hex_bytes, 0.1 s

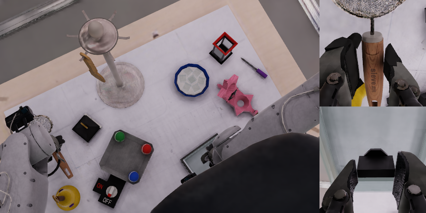R 155 1077 69, -7 100 -5, -58 0 82, 39. L -301 1069 114, -7 99 11, 84 0 55, 21. Camera 1134, 0 98 21, 100 0 0

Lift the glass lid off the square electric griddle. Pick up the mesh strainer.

7FC80281D800800800CCB800800800800800800EE0
